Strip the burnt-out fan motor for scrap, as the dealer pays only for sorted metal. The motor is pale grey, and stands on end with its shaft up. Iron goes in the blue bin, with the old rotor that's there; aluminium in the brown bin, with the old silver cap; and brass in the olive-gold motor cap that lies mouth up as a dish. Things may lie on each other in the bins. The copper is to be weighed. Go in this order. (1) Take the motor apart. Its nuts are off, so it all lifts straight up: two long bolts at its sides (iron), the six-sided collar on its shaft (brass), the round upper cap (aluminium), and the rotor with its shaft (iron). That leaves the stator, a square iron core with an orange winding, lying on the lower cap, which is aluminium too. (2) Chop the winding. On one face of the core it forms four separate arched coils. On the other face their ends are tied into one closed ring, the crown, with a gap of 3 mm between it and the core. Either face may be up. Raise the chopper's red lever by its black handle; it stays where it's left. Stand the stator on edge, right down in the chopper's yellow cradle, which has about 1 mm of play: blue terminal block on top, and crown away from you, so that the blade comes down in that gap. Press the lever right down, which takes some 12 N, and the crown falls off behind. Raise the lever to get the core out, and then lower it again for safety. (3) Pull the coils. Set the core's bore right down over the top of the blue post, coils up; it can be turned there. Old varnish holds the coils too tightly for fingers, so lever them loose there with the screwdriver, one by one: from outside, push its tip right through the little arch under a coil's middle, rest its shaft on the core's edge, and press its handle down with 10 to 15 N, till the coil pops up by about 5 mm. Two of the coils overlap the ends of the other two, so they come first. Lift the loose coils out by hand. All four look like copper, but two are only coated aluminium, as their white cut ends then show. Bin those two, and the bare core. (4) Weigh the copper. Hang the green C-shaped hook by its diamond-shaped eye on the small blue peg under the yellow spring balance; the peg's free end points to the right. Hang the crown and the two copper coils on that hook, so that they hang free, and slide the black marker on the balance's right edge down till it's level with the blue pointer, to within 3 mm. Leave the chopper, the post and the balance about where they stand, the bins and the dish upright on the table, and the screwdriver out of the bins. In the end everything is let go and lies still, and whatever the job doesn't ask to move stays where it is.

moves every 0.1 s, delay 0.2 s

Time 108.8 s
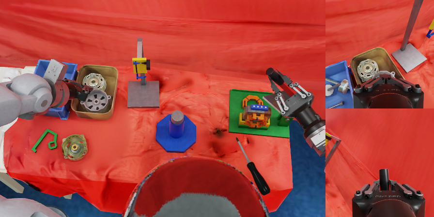C562 R579704386457500590577448536024e646670241 L447747399533578553584501446000e379626306

R539493498502501515500
R537495498502501513500
R527498499501502508500
R515500501500502503521
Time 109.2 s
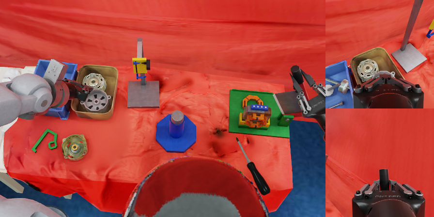C562 R592701384458487590587466536024e646668239 L447747399533578553584501446000e379626306

R507501502500501501522e499504498
R504501501500501500515
R501502499
hold
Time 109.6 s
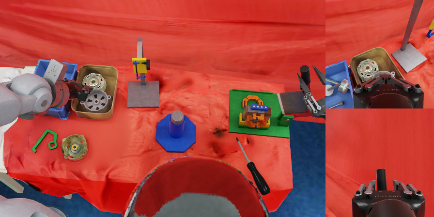C562 R596700385460486591589468534045e646668239 L447747399533578553584501446000e379626306

hold
hold
R503502493
R506503487
R506504486
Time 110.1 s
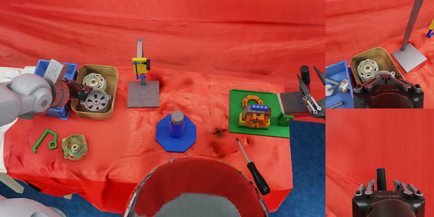C562 R597700383460486591589468534045e646667238 L447747399533578553584501446000e379626306

R502504492
R502503493
R503502492
R503503493
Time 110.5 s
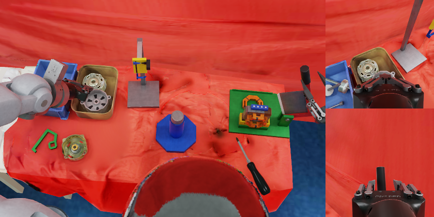C562 R599701379460486591589468534045e647662238 L447747399533578553584501446000e379626306

R502503494
R502502494
R502502494
R502502494
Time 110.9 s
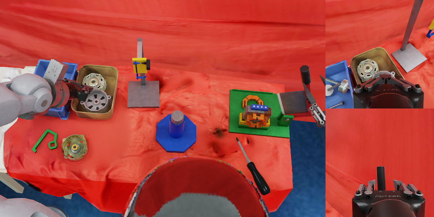C562 R600701377460486591589468534045e647659237 L447747399533578553584501446000e379626306

R501502496
R500502498
hold
hold
